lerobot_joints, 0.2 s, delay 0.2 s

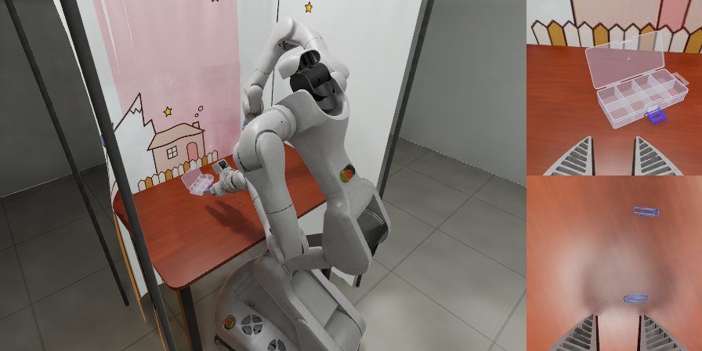R joints 77 -28 -164 -118 -70 30 3, 384 -236 43, 2 0 -100, -82 58 -1, 37. L joints 81 7 33 -142 -10 57 35, 420 27 68, 78 -10 -62, -12 -99 0, 37. Base. Camera -451 791 923, 50 -66 -56, -80 -60 0
{"right_j1.pos": 76.6, "right_j2.pos": -27.8, "right_j3.pos": -164.2, "right_j4.pos": -118.3, "right_j5.pos": -69.5, "right_j6.pos": 29.5, "right_j7.pos": 3.1, "right_grip.pos": 31, "left_j1.pos": 80.8, "left_j2.pos": 6.5, "left_j3.pos": 32.7, "left_j4.pos": -142.3, "left_j5.pos": -10.1, "left_j6.pos": 56.6, "left_j7.pos": 34.6, "left_grip.pos": 31, "forward.pos": 0.0, "left.pos": 0.0, "turn_left.pos": 0.0}

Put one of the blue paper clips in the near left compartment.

{"right_j1.pos": 83.1, "right_j2.pos": -43.8, "right_j3.pos": -174.2, "right_j4.pos": -129.0, "right_j5.pos": -75.4, "right_j6.pos": 31.5, "right_j7.pos": 10.3, "right_grip.pos": 32, "left_j1.pos": 80.8, "left_j2.pos": 6.5, "left_j3.pos": 32.7, "left_j4.pos": -142.3, "left_j5.pos": -10.1, "left_j6.pos": 56.6, "left_j7.pos": 34.6, "left_grip.pos": 32, "forward.pos": 0.0, "left.pos": 0.0, "turn_left.pos": 0.0}
